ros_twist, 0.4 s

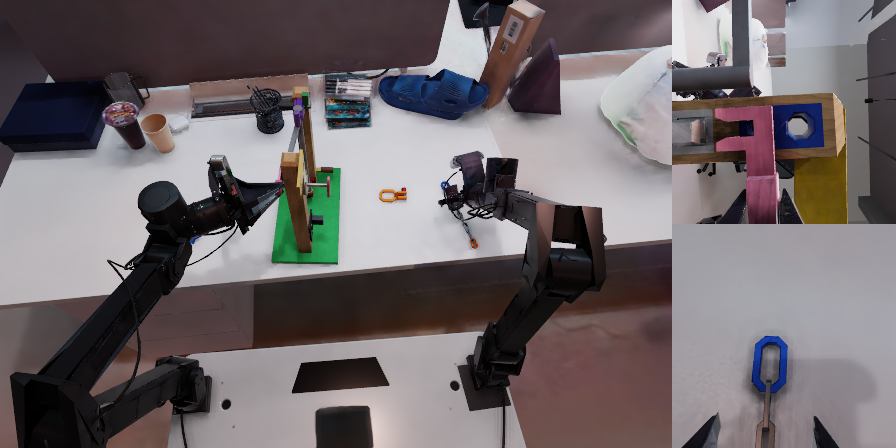R 427 -331 44, 69 15 -71, 21 -98 -1, 42. L 280 93 301, 37 -93 0, 0 1 100, 13. Camera -145 8 863, 52 -3 -85, -8 -100 -2

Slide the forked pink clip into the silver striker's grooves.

right_twist: {linear: {x: 0.000, y: 0.000, z: 0.000}, angular: {x: 0.00, y: 0.00, z: 0.00}}
right_gripper: {position: 0.043}
left_twist: {linear: {x: 0.000, y: -0.010, z: -0.016}, angular: {x: 0.02, y: 0.03, z: 0.02}}
left_gripper: {position: 0.000}
